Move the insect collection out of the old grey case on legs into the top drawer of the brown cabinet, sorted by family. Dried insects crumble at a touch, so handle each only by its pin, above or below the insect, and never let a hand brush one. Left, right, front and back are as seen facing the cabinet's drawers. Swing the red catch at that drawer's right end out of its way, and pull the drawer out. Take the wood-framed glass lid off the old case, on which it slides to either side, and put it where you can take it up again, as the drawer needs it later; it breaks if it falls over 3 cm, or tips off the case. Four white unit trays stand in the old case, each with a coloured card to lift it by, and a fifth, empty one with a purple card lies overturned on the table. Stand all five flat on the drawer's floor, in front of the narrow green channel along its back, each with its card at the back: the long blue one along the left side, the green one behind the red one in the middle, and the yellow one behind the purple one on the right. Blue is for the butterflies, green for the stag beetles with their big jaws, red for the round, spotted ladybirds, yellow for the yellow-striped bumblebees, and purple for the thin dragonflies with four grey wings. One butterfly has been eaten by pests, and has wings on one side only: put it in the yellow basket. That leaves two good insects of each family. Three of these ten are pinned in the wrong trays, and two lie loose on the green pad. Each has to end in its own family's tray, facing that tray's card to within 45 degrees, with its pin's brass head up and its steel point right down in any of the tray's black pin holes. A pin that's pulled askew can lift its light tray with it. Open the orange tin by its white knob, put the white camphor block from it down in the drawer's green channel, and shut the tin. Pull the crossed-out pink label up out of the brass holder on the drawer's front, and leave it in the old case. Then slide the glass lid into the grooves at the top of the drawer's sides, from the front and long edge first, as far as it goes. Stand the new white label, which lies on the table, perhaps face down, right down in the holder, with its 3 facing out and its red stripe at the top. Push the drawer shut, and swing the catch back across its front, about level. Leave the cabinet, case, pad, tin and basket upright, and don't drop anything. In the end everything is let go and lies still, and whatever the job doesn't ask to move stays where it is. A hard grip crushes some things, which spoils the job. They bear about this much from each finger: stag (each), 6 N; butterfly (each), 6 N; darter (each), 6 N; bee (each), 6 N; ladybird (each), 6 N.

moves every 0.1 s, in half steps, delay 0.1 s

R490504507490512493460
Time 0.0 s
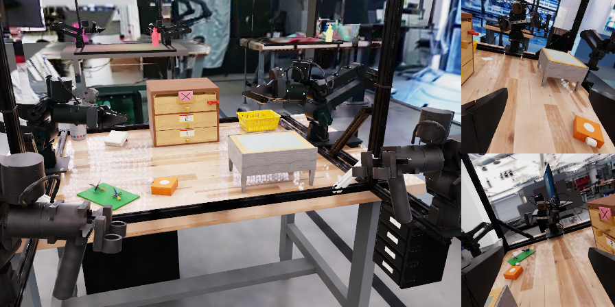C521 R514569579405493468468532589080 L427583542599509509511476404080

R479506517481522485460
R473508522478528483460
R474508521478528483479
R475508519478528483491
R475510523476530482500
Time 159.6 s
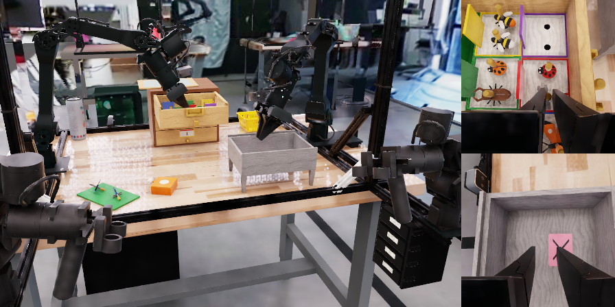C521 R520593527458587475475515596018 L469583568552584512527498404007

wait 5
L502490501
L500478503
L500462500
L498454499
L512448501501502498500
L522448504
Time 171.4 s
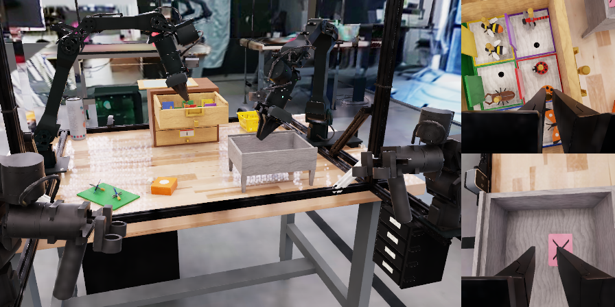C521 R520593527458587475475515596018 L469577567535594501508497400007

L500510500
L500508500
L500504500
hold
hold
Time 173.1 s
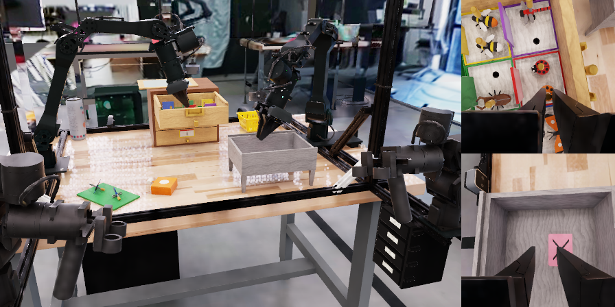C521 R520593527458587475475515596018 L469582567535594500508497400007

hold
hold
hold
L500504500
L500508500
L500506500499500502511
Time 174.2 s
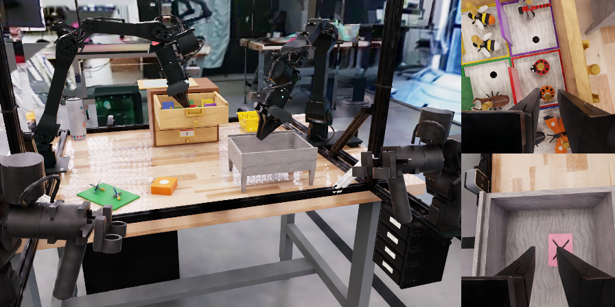C521 R520593527458587475475515596018 L469583567535594500508497400018

hold
L500484500
L497464500
L475468506500490500500
L460486510500484500500
L460496510500484500500
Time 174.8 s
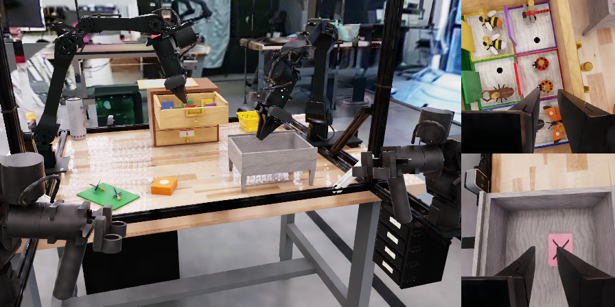C521 R520593527458587475475515596018 L466578567535594501511497401018

L468496509500488500500
L472498507500488500500
L476500505500490500500
L481500505500492500500
L485498503500494500500
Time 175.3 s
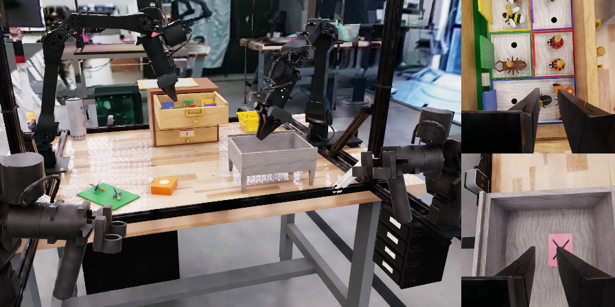C521 R520593527458587475475515596018 L459577569535594505522497402018

L488500503
L490500503500496500500
L490498503500494500500
L490498503
L489502502500496500500
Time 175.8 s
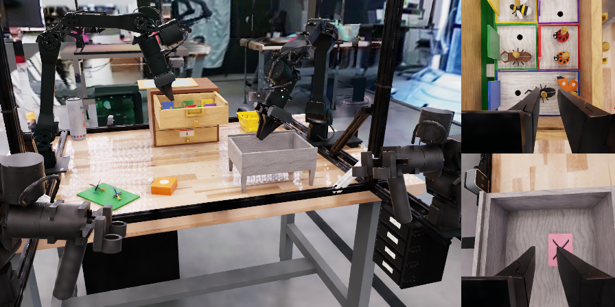C521 R520593527458587475475515596018 L456577570534594506526497403018

L494500501
hold
hold
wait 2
L500512500
L502520501
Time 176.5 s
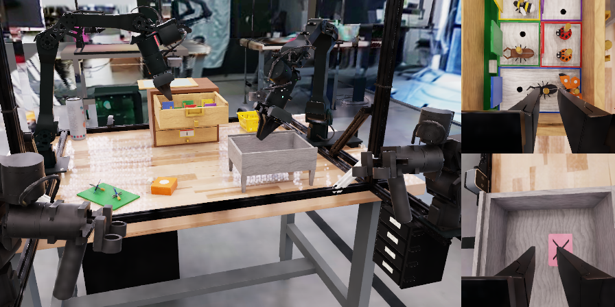C521 R520593527458587475475515596018 L455577570534594507527497404018

L503520502
L503512502
L500512500
L500510500
L500510500
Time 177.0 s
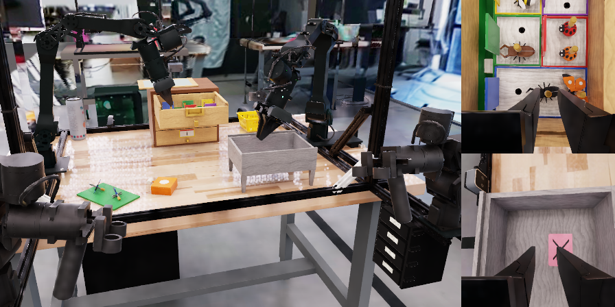C521 R520593527458587475475515596018 L455581571534594507527497404018

L502508501
L500512500
L501508498
L500504500500500500490
L500500500500500500490
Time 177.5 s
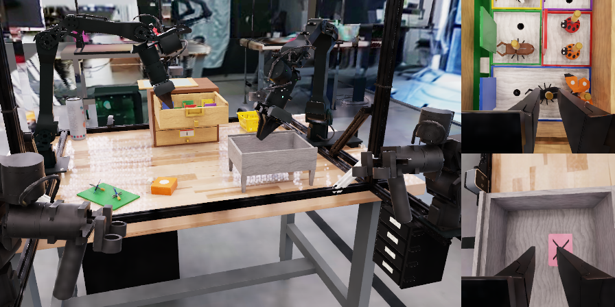C521 R520593527458587475475515596018 L455583571534594507527497404016

L500498500501500498494
hold
hold
hold
hold
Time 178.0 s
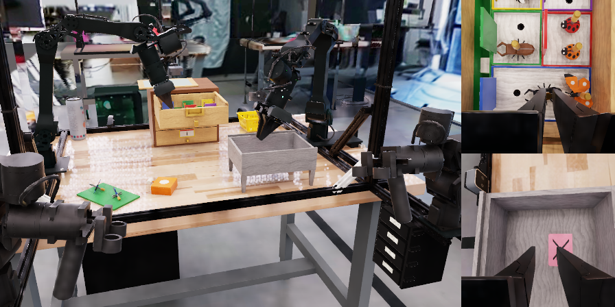C521 R520593527458587475475515596018 L455583571535594507527497404007

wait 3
L500490500
L501478498
L501454498
L500440500
L518442516500504497500
L537456528501508496500
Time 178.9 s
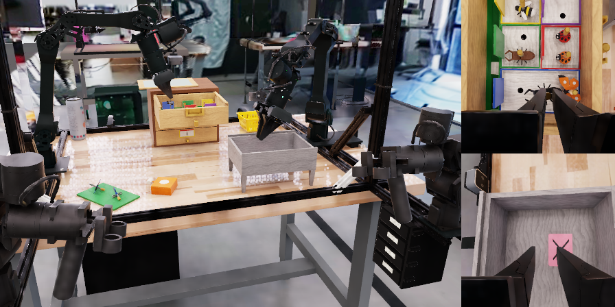C521 R520593527458587475475515596018 L456574571535593507527498404007

L553476540502510494500
L558492542502512491500
L551500539500510493500
L541506532501510496500
L535508524501508496500
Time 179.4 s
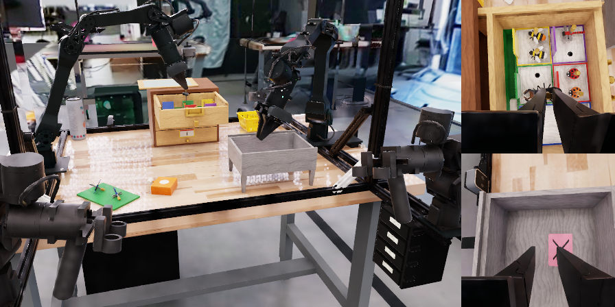C521 R520593527458587475475515596018 L468570580541591505519497402007

L530512520500506497500
L519508512
L509512504
L502518501
L502522501499500502500
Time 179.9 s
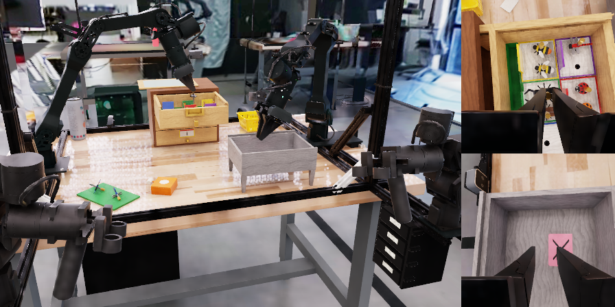C521 R520593527458587475475515596018 L473574584542591504516497401007

L503516500
L501510498499502502500
L500512500
L500510500
L501512498500500503500
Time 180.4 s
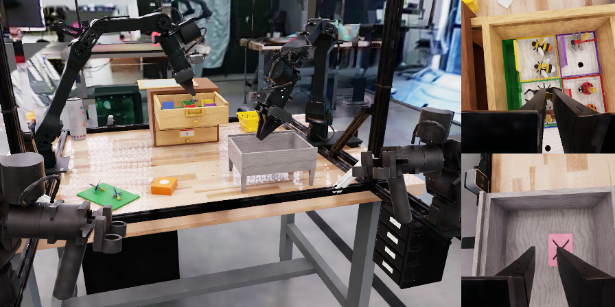C521 R520593527458587475475515596018 L473576584541591503515496401007

L501510498
L500506500
hold
hold
hold
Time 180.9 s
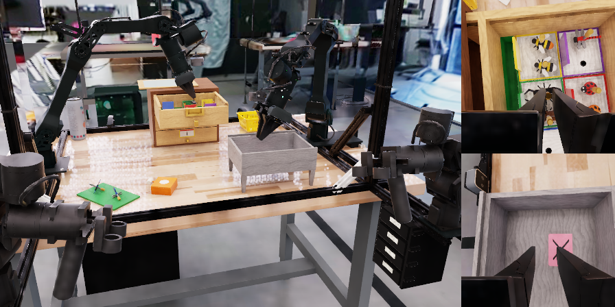C521 R520593527458587475475515596018 L473578584540592503515497401007

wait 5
L501504498
L503508500
L502508501
hold
L500506500
L500510500
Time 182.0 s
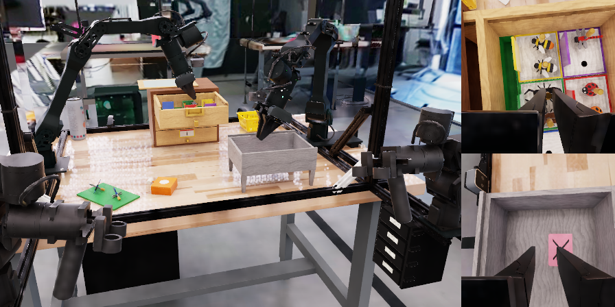C521 R520593527458587475475515596018 L473579584540592503515497401007

L500508500
L500508500
L500510500
L500508500
hold
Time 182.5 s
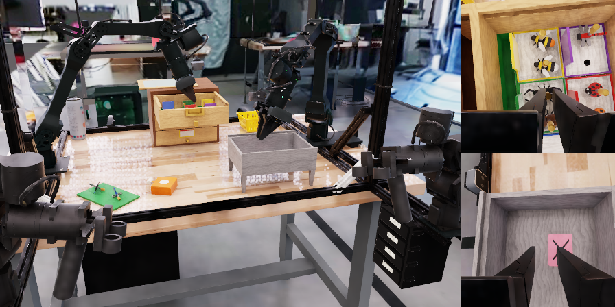C521 R520593527458587475475515596018 L473581584540592503515497401007

hold
hold
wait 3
L500504500
L500510500
L500506500500500500511
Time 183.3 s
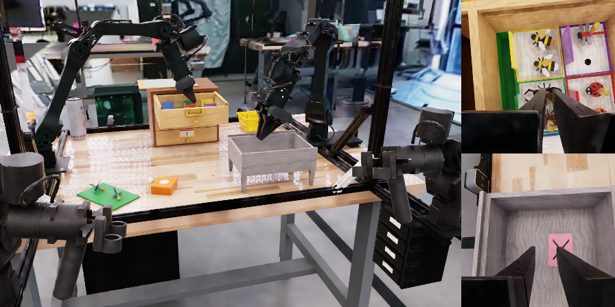C521 R520593527458587475475515596018 L473583584540592503515497401007

L500502500500500500511
L500500500500500500508
hold
hold
hold
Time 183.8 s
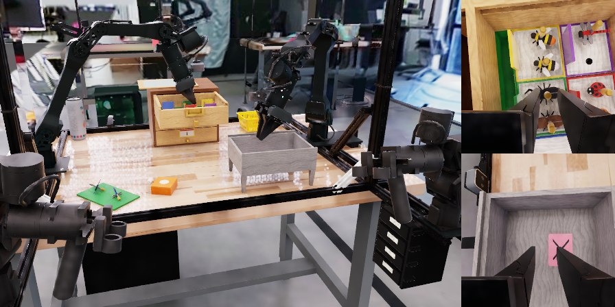C521 R520593527458587475475515596018 L473583584540592503515497401017

hold
L496478495
L493458490
L484458465499500502500
L474474445
L471482433496500505500
L482490461
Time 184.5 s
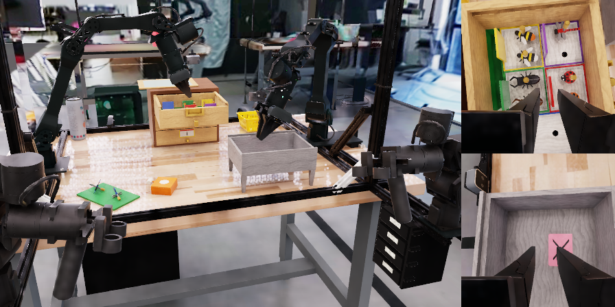C521 R520593527458587475475515596018 L469575574539592502515496401017

L480494460
L476498446499500504500
L472496431498500506500
L472502431496500505500
L469508431498500506500
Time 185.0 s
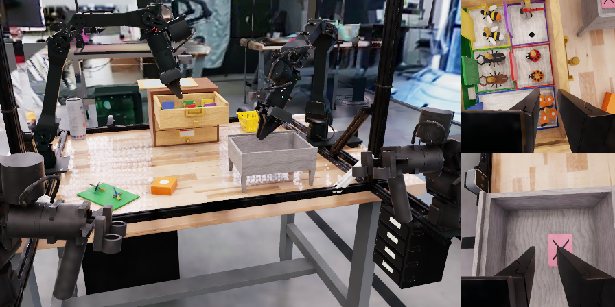C521 R520593527458587475475515596018 L463573562536593500515495401017

L471512433497500508500
L483506459
L481512463499500504500
L472520451498500506500
L466528436498502509500
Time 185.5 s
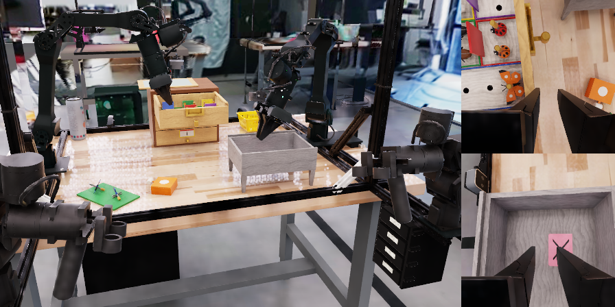C521 R520593527458587475475515596018 L457576548531595499515494401017

L481516463
L477518467501500506500
L466526459500498507500
L456532446498500509500
L473520467498500506500
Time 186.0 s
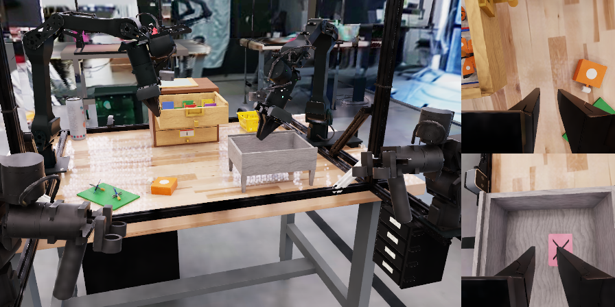C521 R520593527458587475475515596018 L449582537525597498515494401017

L472520471501500506500
L461528465500500507500
L450536454500500510500
L469520474500500507500
L469520471500500507500
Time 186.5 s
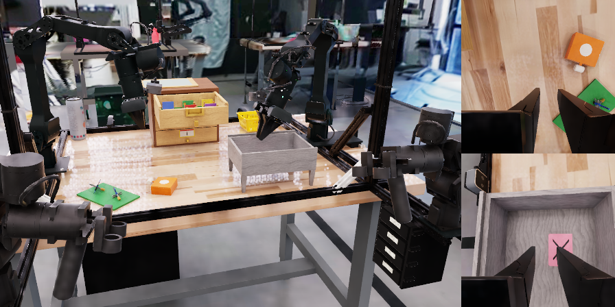C521 R520593527458587475475515596018 L439588528519598498515495401017

L461528465500500507500
L450538454500502510500
L471522473
L471522473500500507500
L462528464500500507500
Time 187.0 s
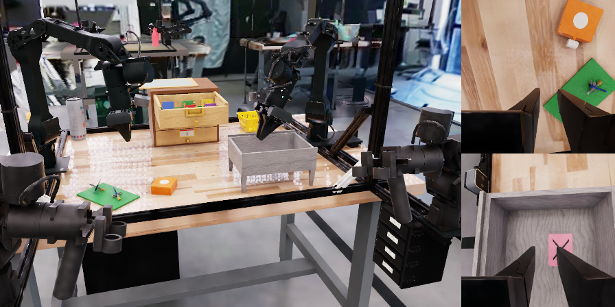C521 R520593527458587475475515596018 L430594520513599498514496401017

L451536455500502510500
L471524473
L471524473500500507500
L461528465500500507500
L452534458500502507500
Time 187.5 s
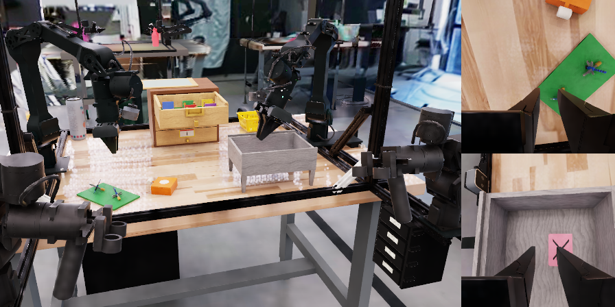C521 R520593527458587475475515596018 L421601512507600498514497401017

L468522473499502504500
L473518479499500504500
L475516481499500504500
L473518479501500506500
L479514484499500504500
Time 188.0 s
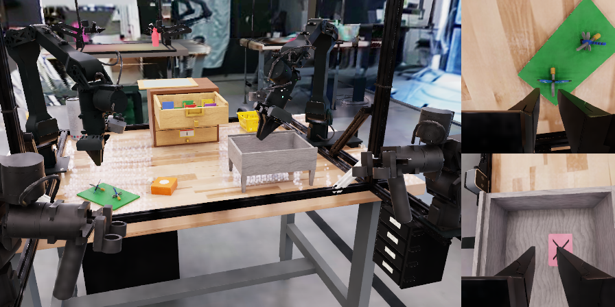C521 R520593527458587475475515596018 L413606505502600498514498401017

L483512489
L489508492500500503500
L489508492
L490506493
L491506496500500503500
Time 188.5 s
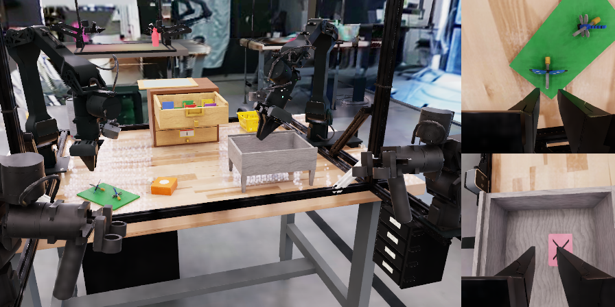C521 R520593527458587475475515596018 L409609503500600498513498401017

L494506495
L492506494
L492504494
L497502498
hold
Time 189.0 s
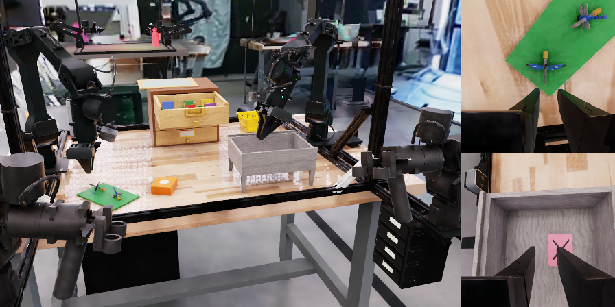C521 R520593527458587475475515596018 L408610501499600498513498401017

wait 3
L500518500499502502500
L499532502
L499528502500502503500
L500522500
L498522499
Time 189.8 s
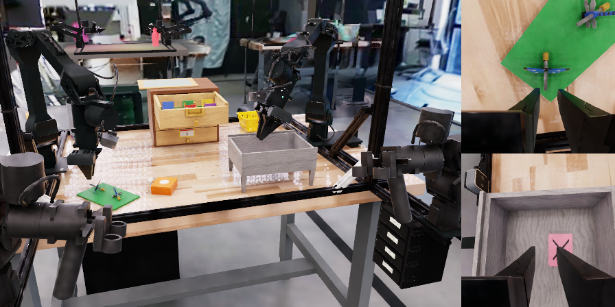C521 R520593527458587475475515596018 L407614502498600498512498401017

L497520500
L500512500
L500510500
L500510500
L500512500
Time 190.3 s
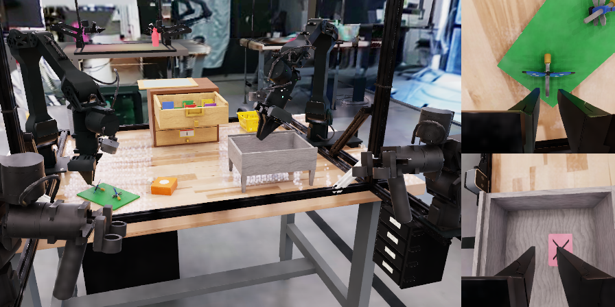C521 R520593527458587475475515596018 L407618502498600498512498401017

L500512500
L500510500
L500510500
L500506500501500498488
L500502500502500501488
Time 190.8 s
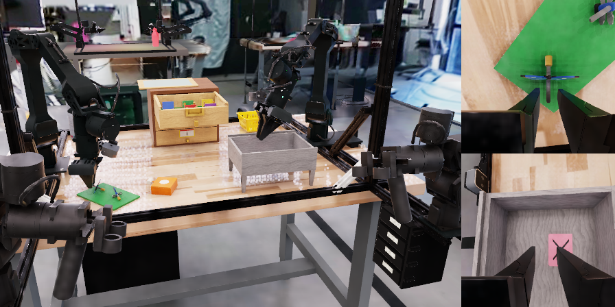C521 R520593527458587475475515596018 L407621502498600498512498401015

L500500500502500501494
hold
hold
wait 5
R486488502506494512500 L500470500
R472478504511488521500 L500440500
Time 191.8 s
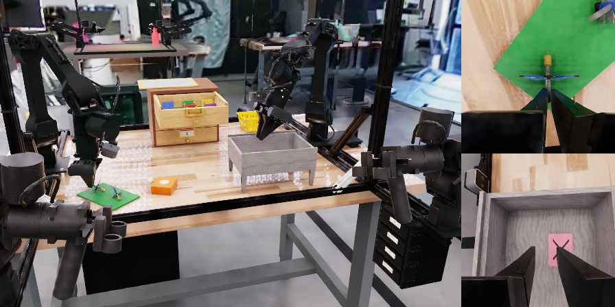C521 R520592527457587475474514596018 L407620501498600498512499401004

R475480503511488518500 L500446500
R475480503508488519500 L518454509494502491500
R469478504510486523500 L538450516492502481500
R476482502510488520500 L535460514495502484500
R479482501509488517500 L538466516493502482500
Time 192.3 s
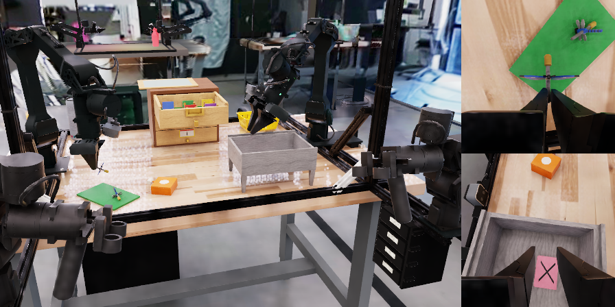C521 R513587527445581477462500592018 L411607503504600495511495401004

R475480503511488518500 L550464523490504477500
R474478505510488520500 L553464523491504476500
R475478503510488520500 L551464522491504476500
R475478503511488521500 L556460522489504474500
R475482503511488518500 L551464522490504477500
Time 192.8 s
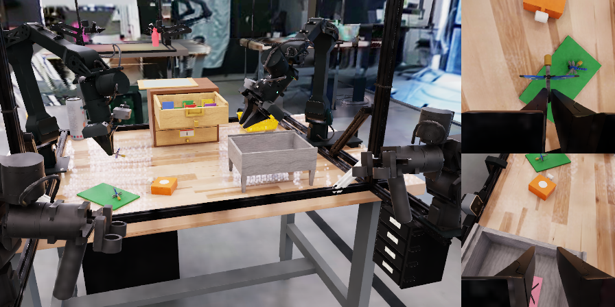C521 R507582528435573477453486587018 L423599508523597488507486401004

R475480503510488520500 L551464522491504476500
R475478503511486521500 L555460524489504474500
R475480503510488520500 L551464522491504476500
R475480503510488520500 L551462522491504476500
R472478504511486521500 L556460522489504474500
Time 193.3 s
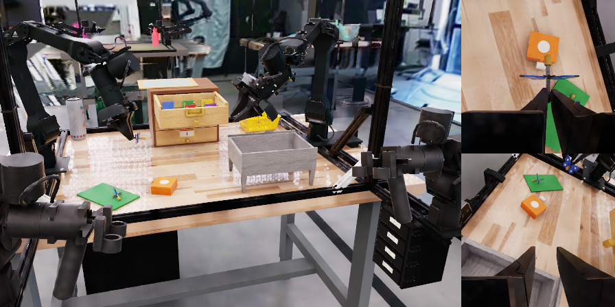C521 R501577528427563475447470580018 L437590514541589479499477403004

R475480503511488518500 L551462522490504477500
R476480502510488520500 L551462519491504476500
R476478502510486520500 L556460522491504473500
R478480503510486520500 L551462522491504476500
R476480505511488518500 L550462523490506477500
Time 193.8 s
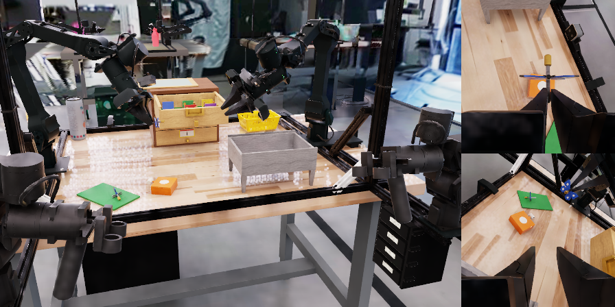C521 R494571528420552472445454570018 L450581519558576470491470405004

R475478503511488521500 L553460523489506474500
R476478502510488520500 L550462520491504476500
R477482500510486520500 L551462522491504476500
R476482502510488520500 L551462522490504477500
R479482501511488518500 L547464521490504477500
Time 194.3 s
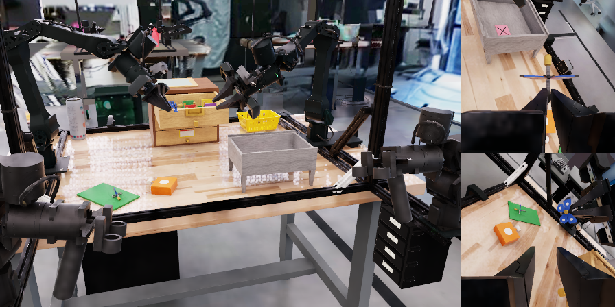C521 R489566529415541466447439559018 L463572524570560462481464409004

R487488500507492510500 L527478511494502485500
R483486502508492513500 L511492506499500494500
R479482501509488517500
R479482501511488518500
R487492500506494509500
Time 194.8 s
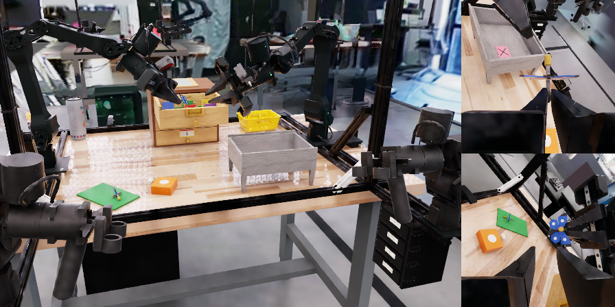C521 R484562529413532461451428549018 L468568527575552459477463410004

R490494500504494508500
R489492502506494509500
R489490502504494511500
R493494500504496508500
R493494500504496505500
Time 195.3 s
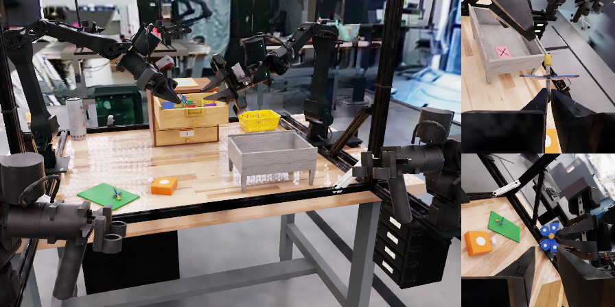C521 R481560529413526458455422544018 L468568527575552459477463410004

R493494500504496505500
R493494500504494508500
R493494500502496507500
R497498500
R498500499
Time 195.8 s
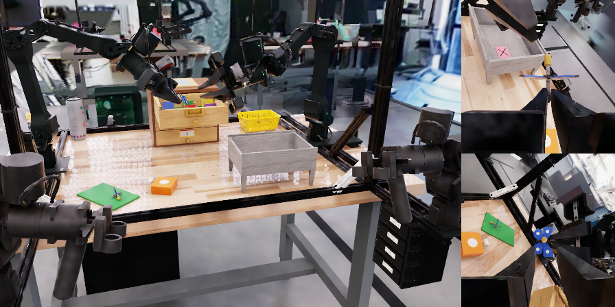C521 R480558529414523455458419540018 L468568527575552459477463410004

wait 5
R488502496500496500500
R479504491
R477504490498494499500
R486502492
R489502494
